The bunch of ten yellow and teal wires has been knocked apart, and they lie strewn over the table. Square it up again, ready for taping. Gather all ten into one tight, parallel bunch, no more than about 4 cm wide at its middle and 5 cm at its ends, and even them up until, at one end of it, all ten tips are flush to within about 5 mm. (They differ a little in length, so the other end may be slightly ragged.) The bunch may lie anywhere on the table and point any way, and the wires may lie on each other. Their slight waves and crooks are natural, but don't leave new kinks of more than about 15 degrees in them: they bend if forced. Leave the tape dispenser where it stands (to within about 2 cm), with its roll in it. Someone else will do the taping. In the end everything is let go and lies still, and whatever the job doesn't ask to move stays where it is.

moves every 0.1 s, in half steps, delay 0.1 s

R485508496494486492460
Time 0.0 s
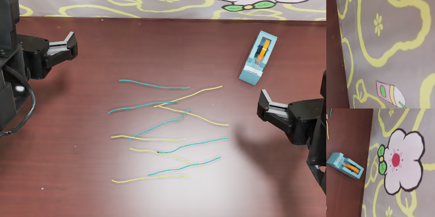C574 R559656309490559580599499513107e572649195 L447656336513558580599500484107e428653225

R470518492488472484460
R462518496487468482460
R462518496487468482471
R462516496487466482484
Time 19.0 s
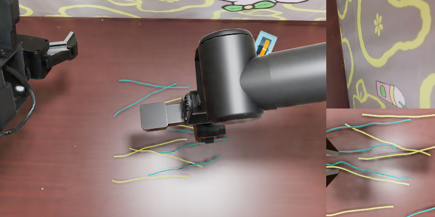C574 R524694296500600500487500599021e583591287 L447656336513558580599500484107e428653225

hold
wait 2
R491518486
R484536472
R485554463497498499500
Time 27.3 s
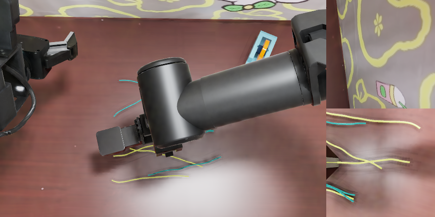C574 R504703291500600501479499598001e567602288 L447656336513558580599500484107e428653225

R579450507498540501500e596514474
R575450499496540502500
R543470502499524503500
R511492499501506502500
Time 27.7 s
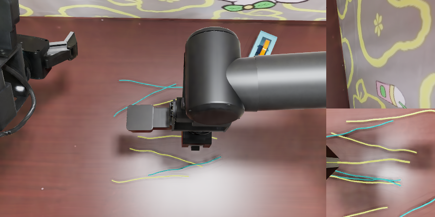C574 R519694293500600501504499600001e581603285 L447656336513558580599500484107e428653225

R498502492
R500502496
R500500496
R500500496
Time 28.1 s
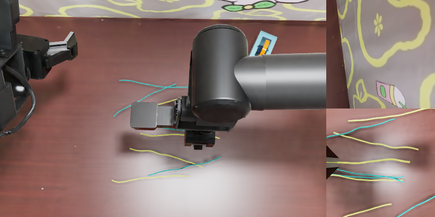C574 R519694292500600501504499600001e583604284 L447656336513558580599500484107e428653225

R500500496
hold
hold
hold
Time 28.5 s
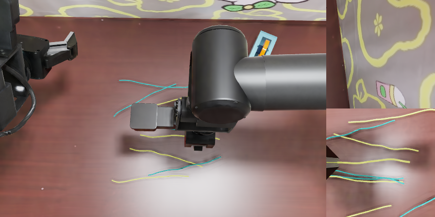C574 R519694292500600501504499600001e582604284 L447656336513558580599500484107e428653225

R502516519500504500500
R505530538500508500500
R508544540499510498500
R506548535500510500500e484496508
R505540515500506500500e486496507
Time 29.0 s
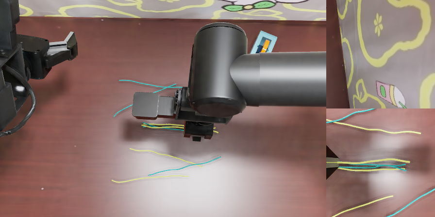C574 R518702298499600500510500600001e581604284 L447656336513558580599500484107e428653225

R509526509
R502514504
R501510502
R501508502
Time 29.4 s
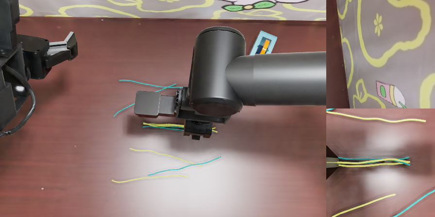C574 R519705299500600501510499599001e579604285 L447656336513558580599500484107e428653225

R501506502
hold
Re495488507
R500502500500502500514e493486508
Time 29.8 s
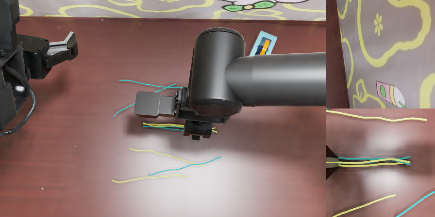C574 R519706299500600500510500599001e579604285 L447656336513558580599500484107e428653225

R503498507502500499509
R501486502500500500509
R500474500
R470458483500494500508
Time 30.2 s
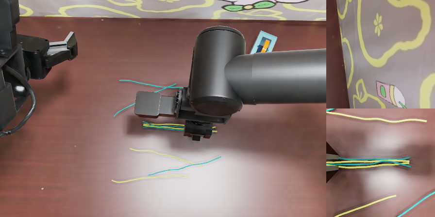C574 R520705299500600500510500599011e578602286 L447656336513558580599500484107e428653225

R442450466500486500507
R423446455501480502500
R427448455501480502500
R427448453501480502500e437464521
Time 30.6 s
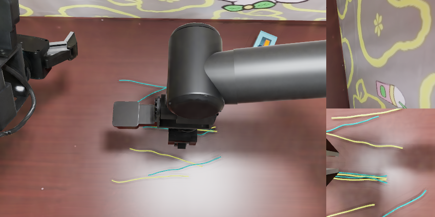C574 R507694291500600500499500600018e570599289 L447656336513558580599500484107e428653225

R427448455500482500500e428454521
R430446460502482499500
R434448460502482499500
R460470477502490499500
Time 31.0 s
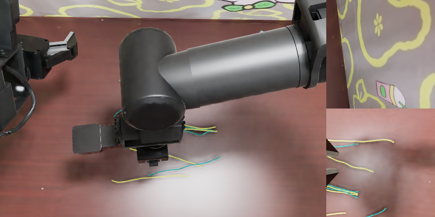C574 R493683281500600500486500599018e558594291 L447656336513558580599500484107e428653225

R487490495e482474504
R504502503e497478504
R504500503
R504502500
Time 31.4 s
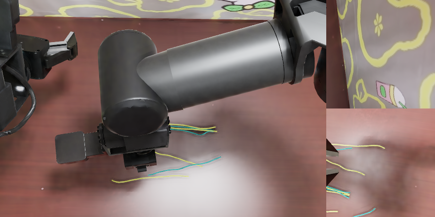C574 R491682281500600501484499599018e554591292 L447656336513558580599500484107e428653225

hold
hold
hold
hold
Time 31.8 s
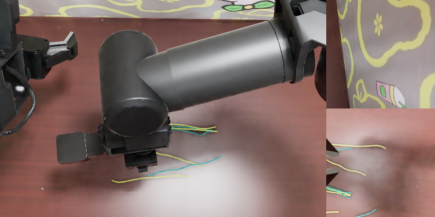C574 R491682281500600501485499599018e553592292 L447656336513558580599500484107e428653225

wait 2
R496522482
R492546464
R494564454
R496568460
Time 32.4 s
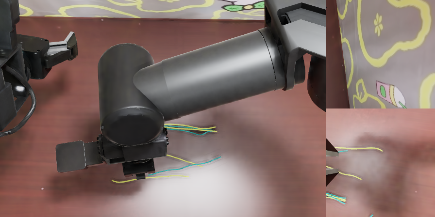C574 R489689276500600501485499599018e551596291 L447656336513558580599500484107e428653225

R497550470
R499554474
R496564482
R500560478
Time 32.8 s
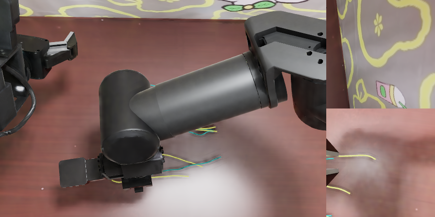C574 R489699273500600502485498599018e549602289 L447656336513558580599500484107e428653225

R501538484
R501526493
R501516497
R502512495
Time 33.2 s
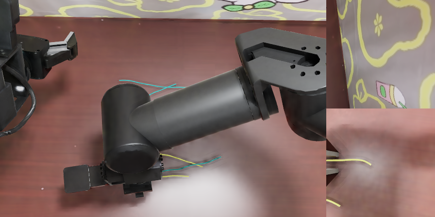C574 R489707271500600501485499599018e548608287 L447656336513558580599500484107e428653225

R500508496e506516495
R500506496e508516494
R502504495498500501482
R501502497498500501482
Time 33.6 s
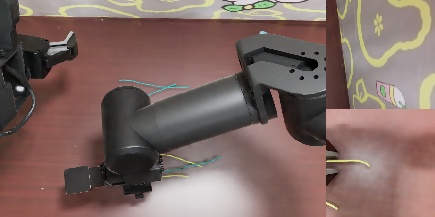C574 R488708270500600501484499599010e548610286 L447656336513558580599500484107e428653225

R502502499500500500491
hold
R501488497
R501476497
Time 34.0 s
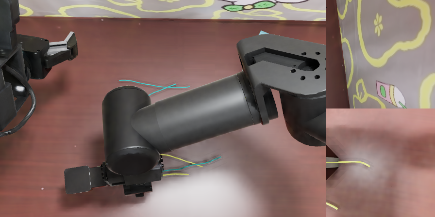C574 R489708270500600501484499599002e550609286 L447656336513558580599500484107e428653225

R522460523498506501500
R543452548501512502500
R554450563503516501500
R552448557500516500500
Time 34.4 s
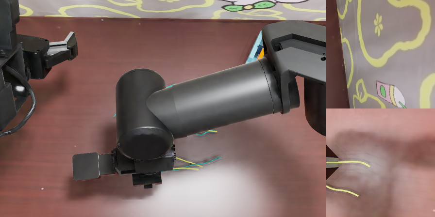C574 R496699277500600500492500600002e558604288 L447656336513558580599500484107e428653225

R553448559500516500500
R553448559503516501500
R530468534503508501500e530458508
R509488514e505474506
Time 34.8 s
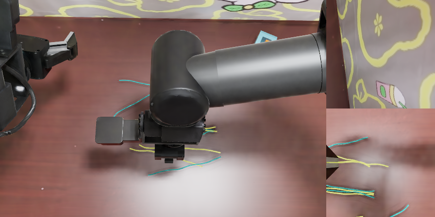C574 R505691287500600500502500600002e568597290 L447656336513558580599500484107e428653225

hold
hold
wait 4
R500516524
R499534549
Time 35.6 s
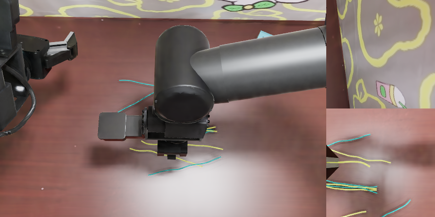C574 R505691289499600501501499600002e568595290 L447656336513558580599500484107e428653225

R502532546
R504542536499504498500
R502556537
R505548524
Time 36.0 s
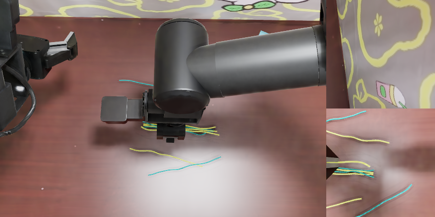C574 R505700298499600501502499600002e566596290 L447656336513558580599500484107e428653225

R505532506
R503522501
R501518497
R501514497e501522493
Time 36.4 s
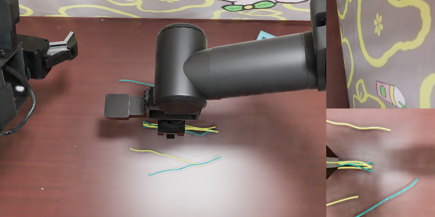C574 R506705300500600501503499600002e564599290 L447656336513558580599500484107e428653225

R499510498e504520494
R499506494
hold
R502502499
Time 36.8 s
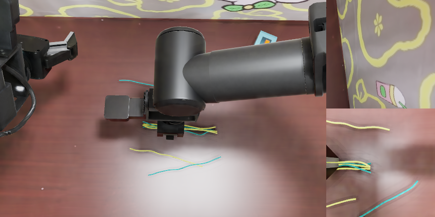C574 R505706299500600500502500600002e565601289 L447656336513558580599500484107e428653225

R502502499500500500514
R502502499500500500509
R502488499500500500508
R502476499
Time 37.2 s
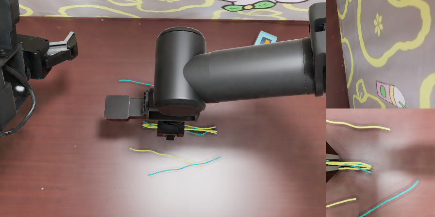C574 R506706299500600500503500600010e566600289 L447656336513558580599500484107e428653225

R511460477500492500508
R523454451502486499507
R527452436500482500505e543486497
R526452434501482502500
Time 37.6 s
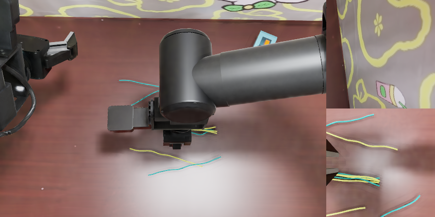C574 R510697290501600500494500600018e570598289 L447656336513558580599500484107e428653225

R513470463501490502500
R502490490
hold
hold
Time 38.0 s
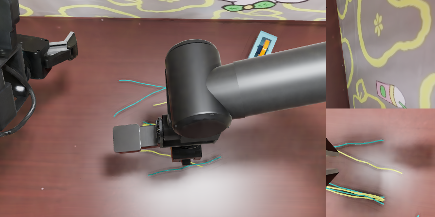C574 R511694285500600500490500600018e574598288 L447656336513558580599500484107e428653225

hold
R494516478
R489534454
R491530453
R493538461e481516498
R493554466e478522495
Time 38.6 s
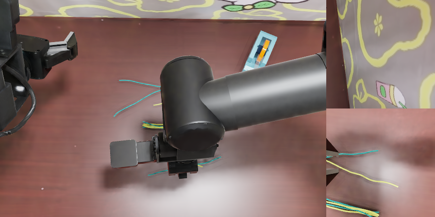C574 R509700278499600501490499600018e572603287 L447656336513558580599500484107e428653225

R500540476
R501524488
R497518499
R500518496
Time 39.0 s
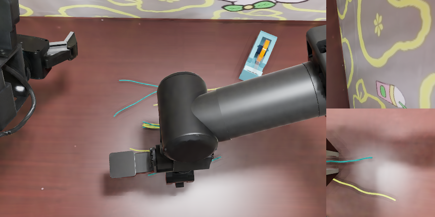C574 R509706276500600501490499599018e569606287 L447656336513558580599500484107e428653225

R500514496
R500508496
R500506496
R499504498500498500482
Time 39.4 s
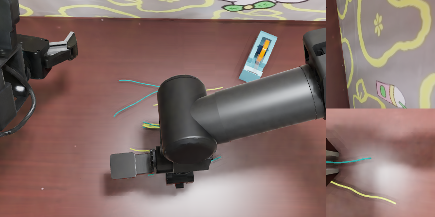C574 R509708276500600501490499599018e569606287 L447656336513558580599500484107e428653225

R499504498500498500482
R500502500500500500491
hold
R501488502
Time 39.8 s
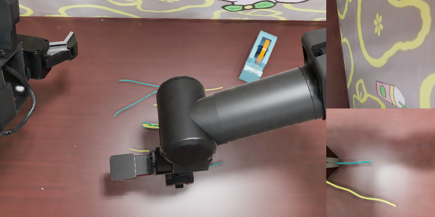C574 R509708275500600500489500599001e569606287 L447656336513558580599500484107e428653225

R501474502
R489458532500516500500
R477450564500532500500
R472448585503540501500
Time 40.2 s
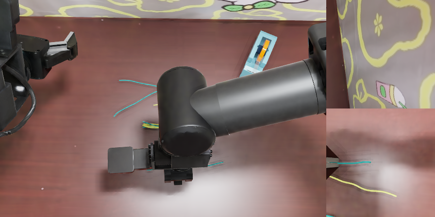C574 R507701280501600500501500600001e569604288 L447656336513558580599500484107e428653225

R473448582503540501500
R484470550501524502500e491476509
R493488519501506502500e496484506
R499498498
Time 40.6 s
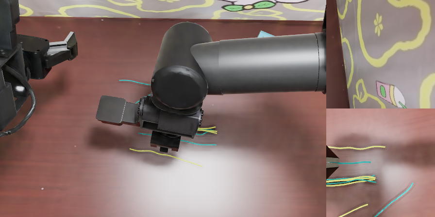C574 R504695291500600501519499598001e568600289 L447656336513558580599500484107e428653225

R498498496
hold
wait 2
R505514524500496500500
R511528550500490500500
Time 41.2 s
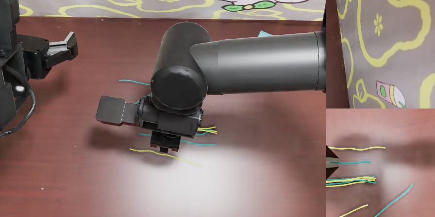C574 R504696292499600500517500599001e567600289 L447656336513558580599500484107e428653225

R513538551501490497500
R509542542502490499500
R506536522
R505526506
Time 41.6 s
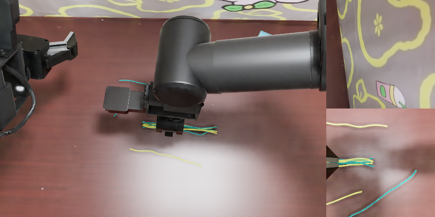C574 R506703301500600501510499599001e565600289 L447656336513558580599500484107e428653225

R499516498
R498514496
R497508499
R498506496
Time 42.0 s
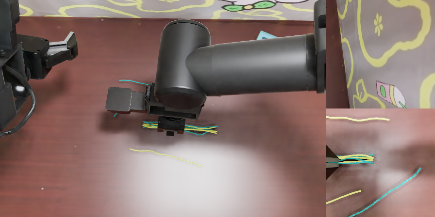C574 R506705301500600501510499599001e565601289 L447656336513558580599500484107e428653225

R498504496
R497504499
R497502499498500501514
R497502499498500501509e503512496
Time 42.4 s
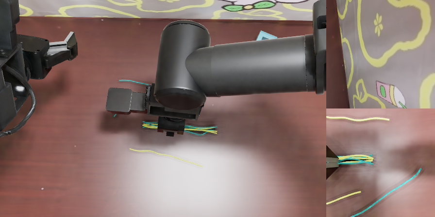C574 R506706301500600501510499599002e565601289 L447656336513558580599500484107e428653225

R500488500500500500509e505506497
R500476496
R504466480500504500508
R511462464502508499507
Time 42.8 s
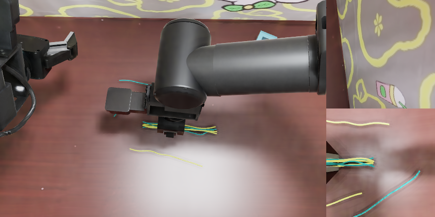C574 R507702299500600501512499599014e567602289 L447656336513558580599500484107e428653225

R512466450500510500500
R510466446499510503500
R506480471
R503496492e504490503
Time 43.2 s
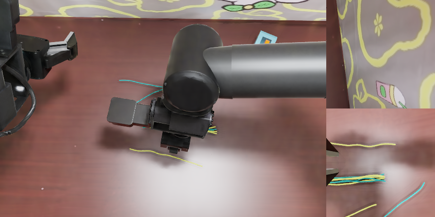C574 R509696290500600501518499598018e572603287 L447656336513558580599500484107e428653225

Re496488506
R502498504
hold
hold
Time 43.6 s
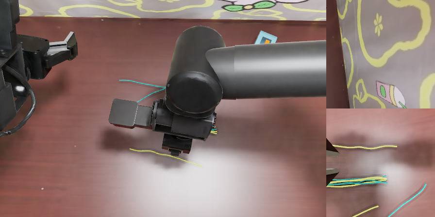C574 R509696290500600501518499598018e573602287 L447656336513558580599500484107e428653225

hold
hold
R488514484
R474530468
